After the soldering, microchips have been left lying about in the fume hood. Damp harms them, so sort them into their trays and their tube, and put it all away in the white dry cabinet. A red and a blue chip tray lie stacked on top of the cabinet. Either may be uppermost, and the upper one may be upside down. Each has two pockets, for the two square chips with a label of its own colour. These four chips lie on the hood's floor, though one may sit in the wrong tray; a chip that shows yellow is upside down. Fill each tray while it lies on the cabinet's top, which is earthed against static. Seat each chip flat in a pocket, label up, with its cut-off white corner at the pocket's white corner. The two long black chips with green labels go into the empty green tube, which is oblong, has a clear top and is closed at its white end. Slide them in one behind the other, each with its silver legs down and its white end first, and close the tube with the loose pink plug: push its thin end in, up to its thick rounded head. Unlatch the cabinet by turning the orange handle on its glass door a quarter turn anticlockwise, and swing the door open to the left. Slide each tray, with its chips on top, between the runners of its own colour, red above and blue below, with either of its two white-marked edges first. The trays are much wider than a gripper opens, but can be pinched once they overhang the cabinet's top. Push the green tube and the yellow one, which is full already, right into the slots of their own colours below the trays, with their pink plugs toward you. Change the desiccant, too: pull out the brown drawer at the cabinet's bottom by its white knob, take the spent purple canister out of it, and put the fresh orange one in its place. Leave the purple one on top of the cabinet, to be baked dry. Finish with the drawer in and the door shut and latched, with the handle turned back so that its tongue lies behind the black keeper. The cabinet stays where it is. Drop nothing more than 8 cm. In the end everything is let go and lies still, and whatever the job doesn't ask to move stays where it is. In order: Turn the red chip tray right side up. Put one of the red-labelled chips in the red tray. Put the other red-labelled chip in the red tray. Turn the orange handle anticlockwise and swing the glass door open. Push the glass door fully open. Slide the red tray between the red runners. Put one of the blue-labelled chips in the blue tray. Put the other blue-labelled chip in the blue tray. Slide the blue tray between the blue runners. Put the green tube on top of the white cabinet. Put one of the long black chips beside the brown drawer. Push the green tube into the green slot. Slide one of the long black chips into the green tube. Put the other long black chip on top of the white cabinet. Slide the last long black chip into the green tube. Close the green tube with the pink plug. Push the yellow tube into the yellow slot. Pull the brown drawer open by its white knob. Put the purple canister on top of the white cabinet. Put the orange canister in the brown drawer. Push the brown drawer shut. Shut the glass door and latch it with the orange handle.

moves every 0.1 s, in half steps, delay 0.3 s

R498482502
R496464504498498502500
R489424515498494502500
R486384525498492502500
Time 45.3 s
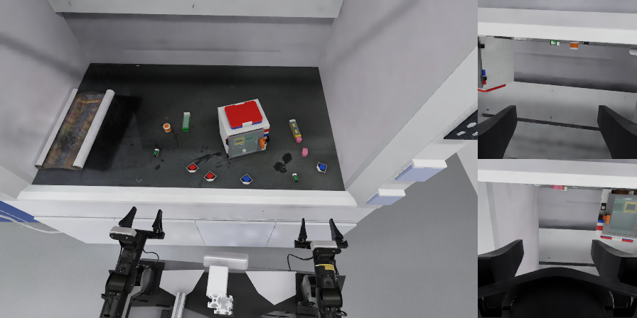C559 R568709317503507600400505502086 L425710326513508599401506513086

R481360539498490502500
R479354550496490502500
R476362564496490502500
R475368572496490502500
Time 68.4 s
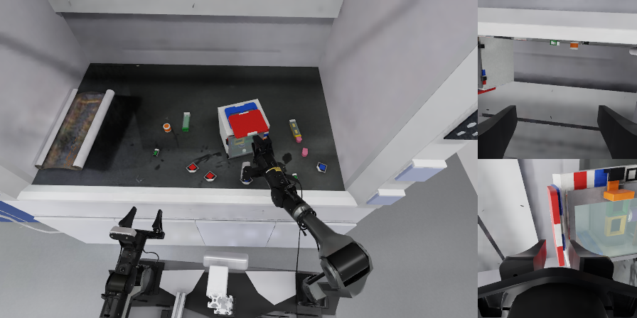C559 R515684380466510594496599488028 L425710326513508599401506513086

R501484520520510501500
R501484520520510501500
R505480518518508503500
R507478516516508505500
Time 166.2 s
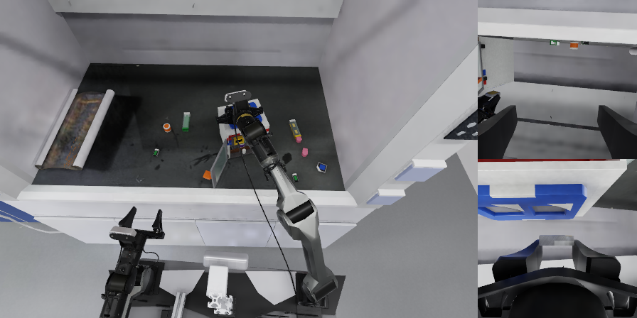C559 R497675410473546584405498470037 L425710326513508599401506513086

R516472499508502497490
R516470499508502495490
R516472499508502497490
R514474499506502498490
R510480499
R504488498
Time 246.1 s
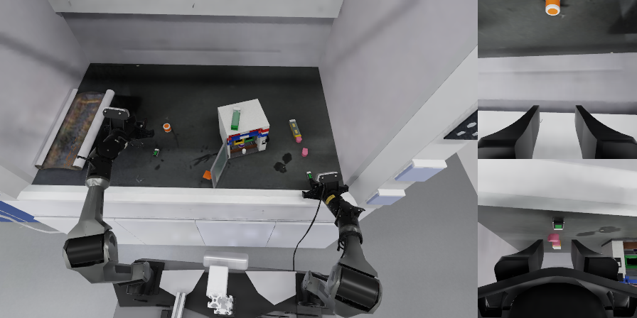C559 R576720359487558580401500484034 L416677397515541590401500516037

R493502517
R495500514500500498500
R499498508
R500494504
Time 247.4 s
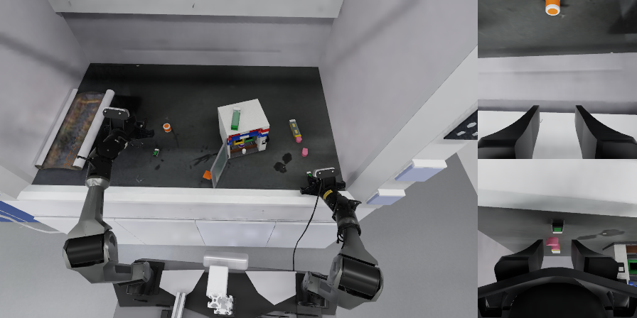C559 R575722363487560579401500484034 L416677397515541590401500516037

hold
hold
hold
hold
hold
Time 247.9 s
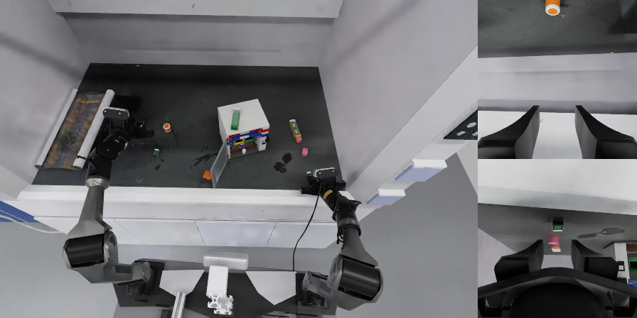C559 R575721363487559580401500484034 L416677397515541590401500516037

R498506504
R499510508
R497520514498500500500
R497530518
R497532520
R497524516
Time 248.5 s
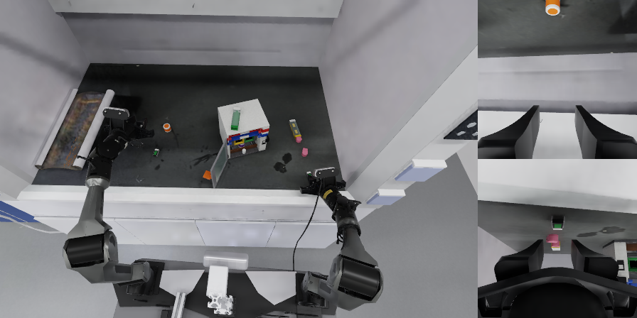C559 R575721363487558580401501483034 L416677397515541590401500516037

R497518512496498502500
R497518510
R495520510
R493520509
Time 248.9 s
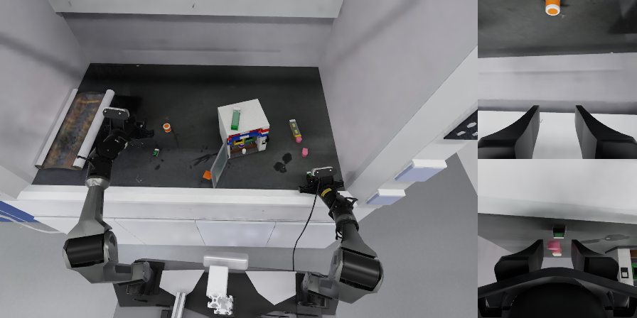C559 R575725366488560579401501484034 L416677397515541590401500516037

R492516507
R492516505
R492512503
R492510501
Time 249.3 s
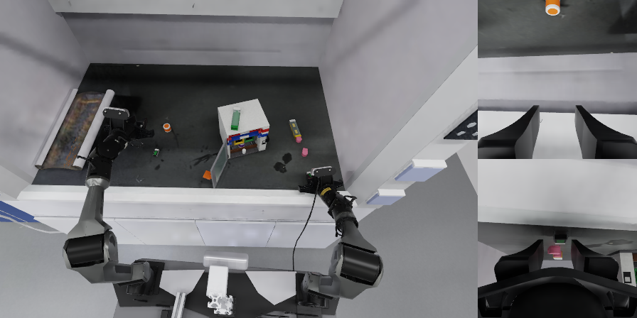C559 R575727367488561579401501485034 L416677397515541590401500516037

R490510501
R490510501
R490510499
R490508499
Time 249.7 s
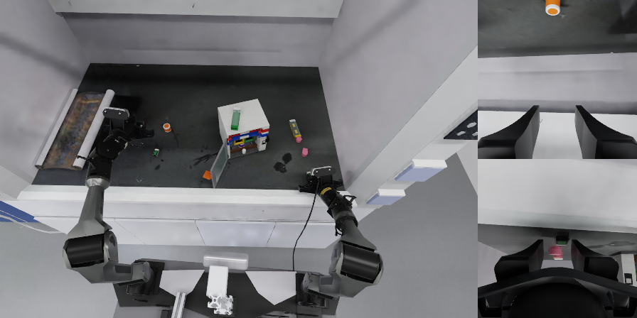C559 R576727367488560579401501485034 L416677397515541590401500516037

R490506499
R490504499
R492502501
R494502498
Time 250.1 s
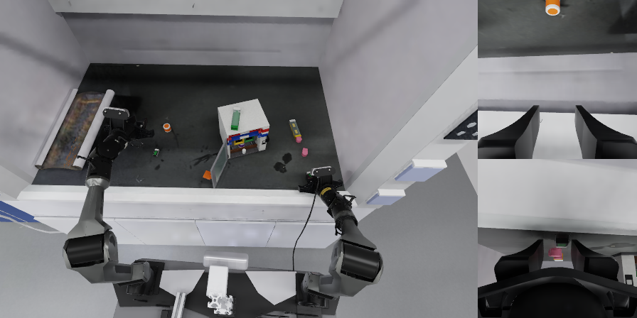C559 R575728367488561578401501485034 L416677397515541590401500516037

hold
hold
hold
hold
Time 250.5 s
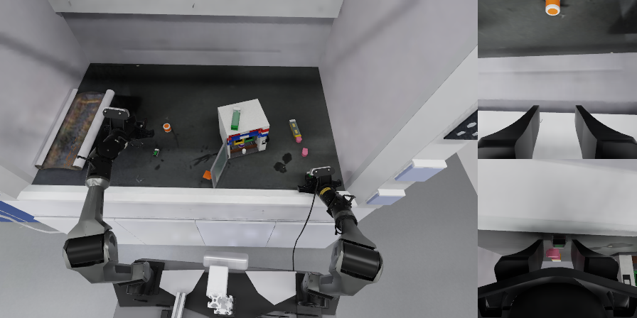C559 R575728367487561578401500483034 L416677397515541590401500516037

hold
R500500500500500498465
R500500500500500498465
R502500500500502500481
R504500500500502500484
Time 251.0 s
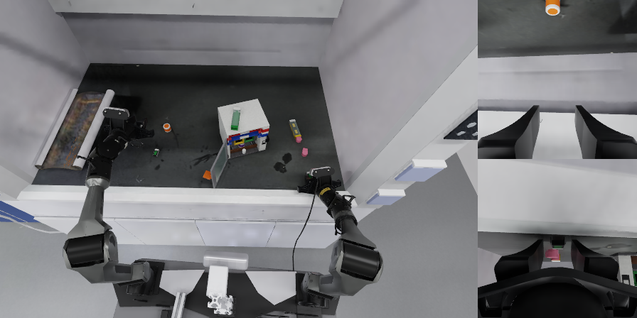C559 R574729367486561578401500483020 L416677397515541590401500516037

R504500500500502500484
R504500500500500498484
hold
hold
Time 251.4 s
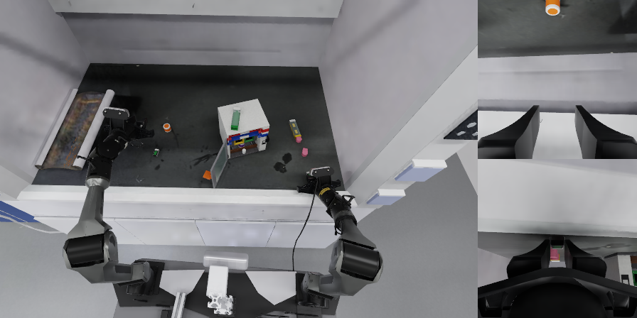C559 R574729367486561578401499483017 L416677397515541590401500516037

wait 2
R502492500
R502486500
R488470503502502500490
R478454507504502500490
R453448517508500499490
R434450525512496499490
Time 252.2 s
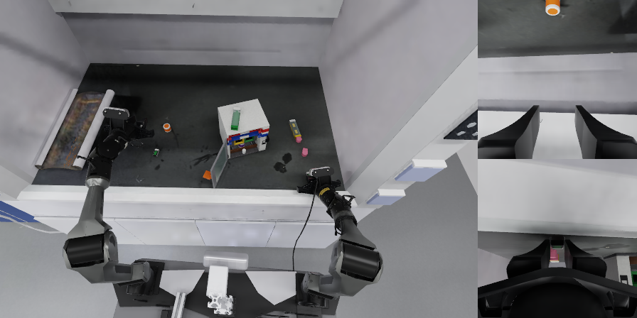C559 R574728366486562578401500483017 L416677397515541590401500516037

R432458525512496497490
R430464527510496497490
R430464531510496495490
R424466533508494495490
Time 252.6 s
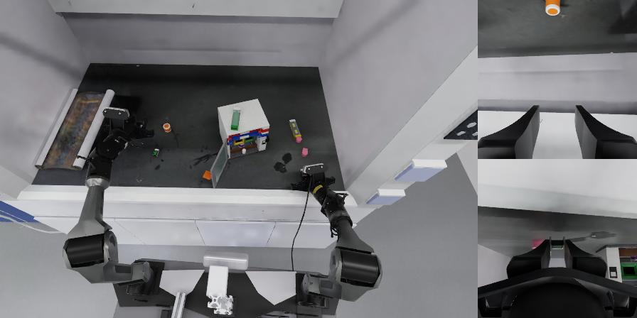C559 R564723369484559579402500480017 L416677397515541590401500516037

R420470535506494496490
R418476536502494498490
R416478536502494498490
R416476532
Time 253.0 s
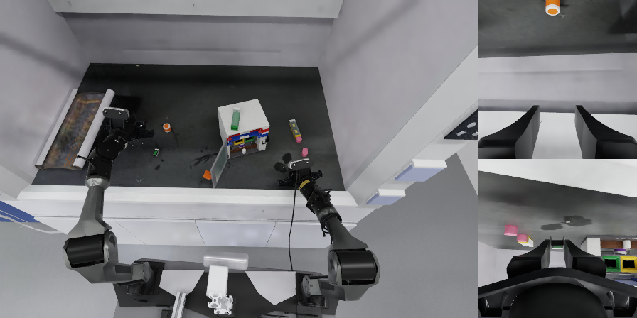C559 R551719373483557580403503477017 L416677397515541590401500516037

R414472530500496500490
R414470530498496502490
R416470530
R424470527498494502490
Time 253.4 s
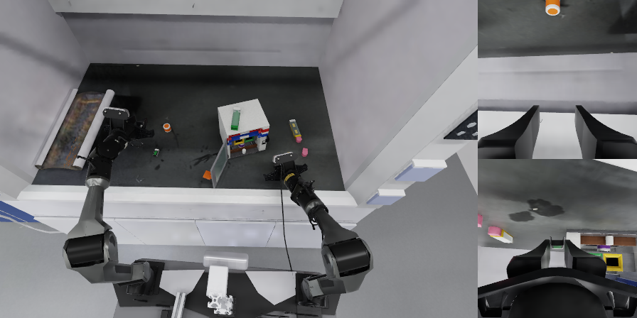C559 R538718378481558579404504474017 L416677397515541590401500516037

R431470523498494502490
R447470518502494502490
R459470523506494502490
R468470528508494501490
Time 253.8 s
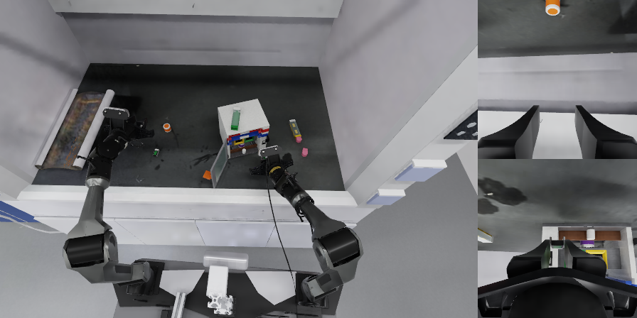C559 R526717381480562576403501474017 L416677397515541590401500516037

R470468530508494501490
R474468528508494501490
R476466524510494501490
R479466519512494501490
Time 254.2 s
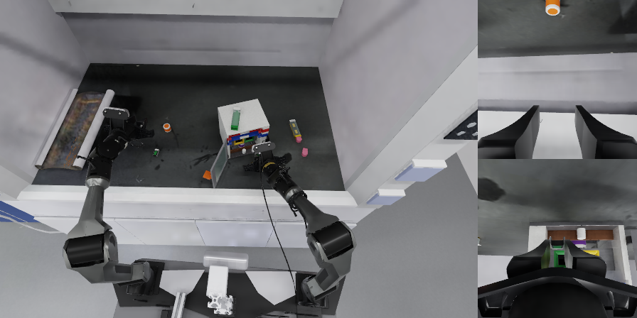C559 R522718384480564574403500474017 L416677397515541590401500516037

R481464521512494501490
R482464523512494501490
R482462525512494501490
R485462519512494501490
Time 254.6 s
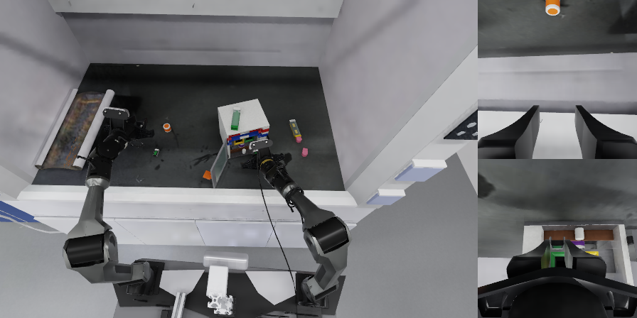C559 R520718387479565574404499474017 L416677397515541590401500516037

R489462513512496501490
R491460511512496503490
R491458511512496503490
R491458511514496501490
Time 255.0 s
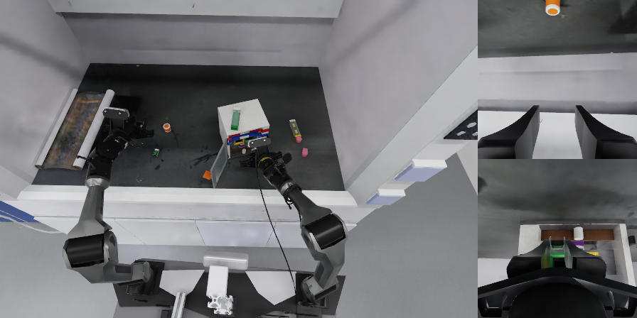C559 R519719389479565573404499473017 L416677397515541590401500516037

R491458511514496501490
R493462509512496501490
R490468505510496503490
R492474503508496501490
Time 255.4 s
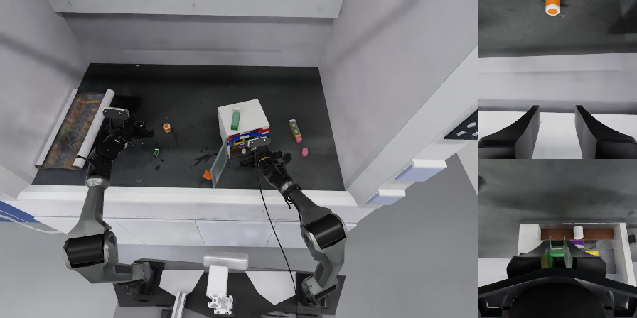C559 R519718389479564574404500473017 L416677397515541590401500516037

R494482500
R496492500
hold
hold
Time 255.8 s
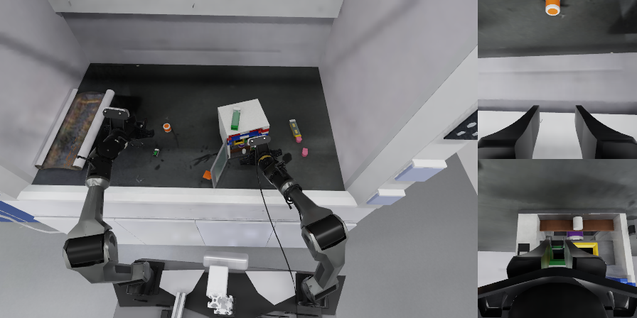C559 R518715390478561576404500472017 L416677397515541590401500516037

hold
hold
R500500504
R498498506
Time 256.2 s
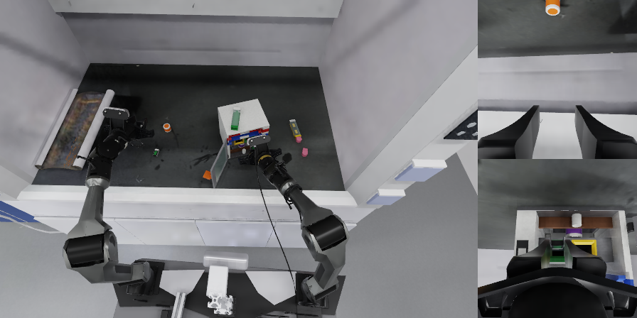C559 R517714390477561576404500471017 L416677397515541590401500516037

R499500510
R499504510
R501510508
R502516504494502500490
R504520502494504500490
R504522502494504500490
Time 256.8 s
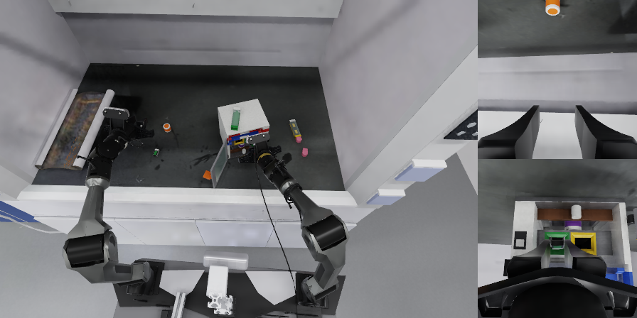C559 R517711392476558578405501470017 L416677397515541590401500516037

R504522502494504500490
R504522502494502500490
R504518500
R504510500
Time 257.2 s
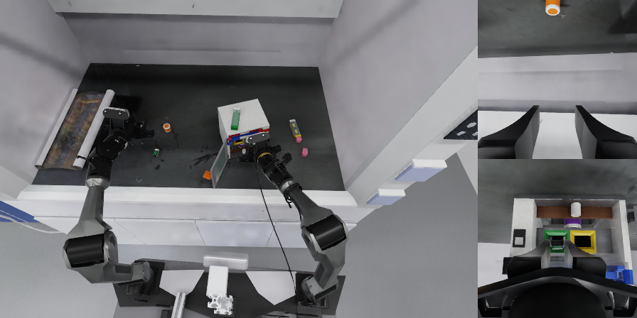C559 R516712392476559577405500470017 L416677397515541590401500516037

R504506500
R504504500
R504502500
hold
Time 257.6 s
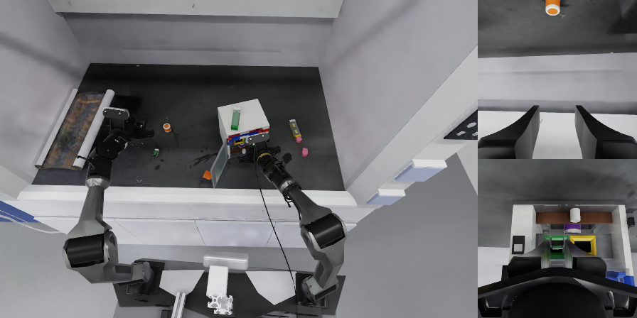C559 R516713392476560576404500471017 L416677397515541590401500516037

hold
hold
hold
R500502502
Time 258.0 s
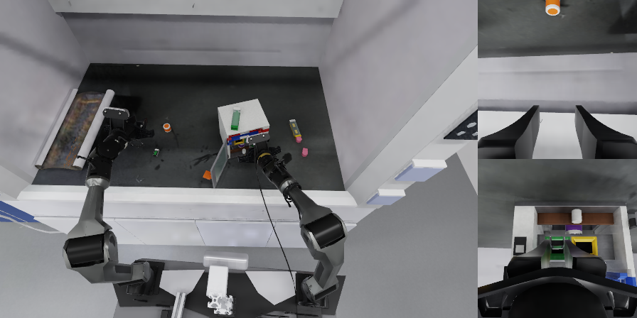C559 R517714392477560576404500471017 L416677397515541590401500516037

R498502504
R497500510
R495498516
R495494516
R495492516
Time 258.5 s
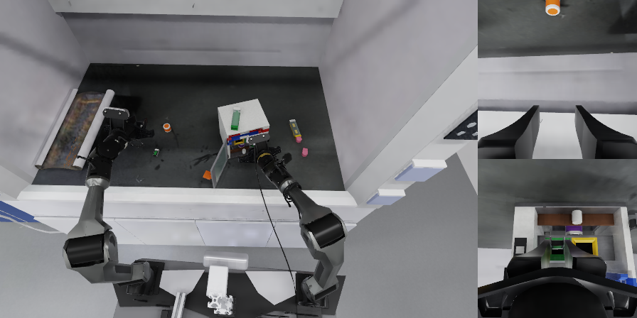C559 R517714392477561576404500471017 L416677397515541590401500516037

R495492516
R495492516
R495492518
R493490518
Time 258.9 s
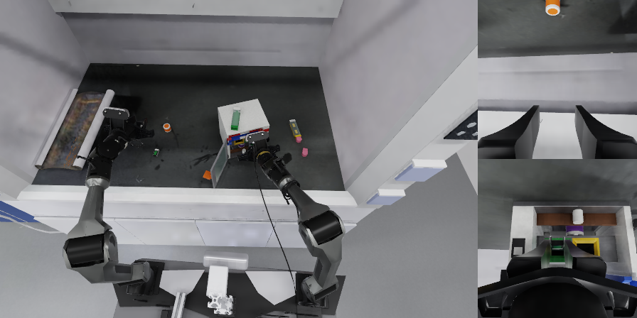C559 R516715395477561576404500471017 L416677397515541590401500516037

R495490516
R495488516
R495488516
R495488514
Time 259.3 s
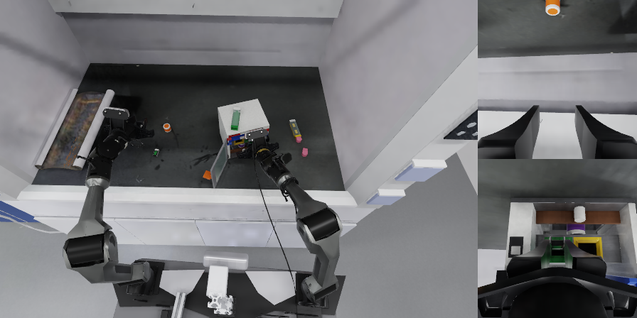C559 R515715397477561576404500471017 L416677397515541590401500516037

R495488512
R495488512
R495488512
R495488512
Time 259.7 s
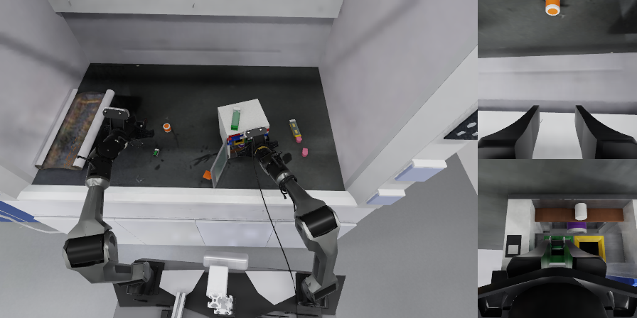C559 R515715399477562575404500471017 L416677397515541590401500516037

R497488512
R497488512
R497488512
R500500500500500500490
